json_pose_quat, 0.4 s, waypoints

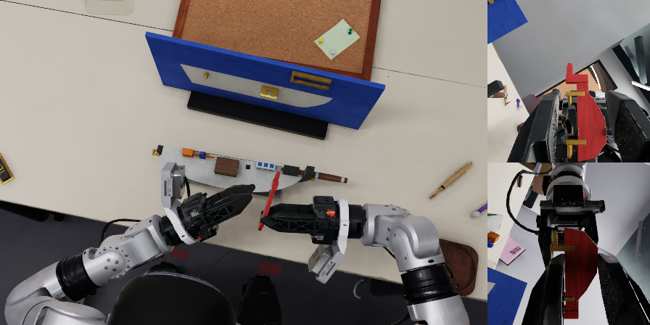R 208 -66 201, -14 99 -3, -51 -5 86, 24. L 233 -28 206, 54 -79 28, -50 -4 86, 34. Camera 82 -54 940, 26 5 -96, 20 -98 0
{"right": {"position": [0.208, -0.066, 0.201], "rotation": [0.138, -0.239, 0.675, 0.684], "gripper": 0.024}, "left": {"position": [0.233, -0.028, 0.206], "rotation": [0.692, 0.598, 0.044, 0.401], "gripper": 0.034}}

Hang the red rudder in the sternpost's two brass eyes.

{"right": {"position": [0.210, -0.065, 0.200], "rotation": [0.143, -0.246, 0.688, 0.668], "gripper": 0.000}, "left": {"position": [0.228, 0.031, 0.220], "rotation": [0.632, 0.610, -0.121, 0.462], "gripper": 0.035}}
